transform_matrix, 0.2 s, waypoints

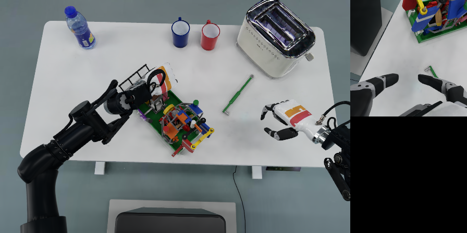R 412 -273 225, -3 55 -84, 90 38 22, 26, tips -8 108 204, -9 157 208, -16 119 145, -37 123 145, -55 128 144. L 544 53 177, 25 22 -94, 60 -80 -3, 9, tips -17 129 182, -10 167 181, 1 134 131, 21 141 129, 39 150 128. Camera 182 -12 1023, 29 1 -96, 4 -100 0
right matrix: -0.437 0.899 -0.028 0.412 0.747 0.380 0.547 -0.273 0.502 0.218 -0.837 0.225; gripper: 0.026; thumb: -0.008 0.108 0.204; index: -0.009 0.157 0.208; middle: -0.016 0.119 0.145; ring: -0.037 0.123 0.145; little: -0.055 0.128 0.144
left matrix: 0.761 0.600 0.248 0.544 0.558 -0.800 0.221 0.053 0.331 -0.029 -0.943 0.177; gripper: 0.009; thumb: -0.017 0.129 0.182; index: -0.010 0.167 0.181; middle: 0.001 0.134 0.131; ring: 0.021 0.141 0.129; little: 0.039 0.150 0.128

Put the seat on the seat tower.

right matrix: -0.436 0.899 -0.029 0.412 0.746 0.380 0.547 -0.273 0.503 0.217 -0.837 0.225; gripper: 0.030; index: -0.009 0.157 0.207
left matrix: 0.766 0.593 0.247 0.544 0.549 -0.804 0.228 0.052 0.334 -0.039 -0.942 0.169; gripper: 0.000; index: -0.010 0.166 0.181
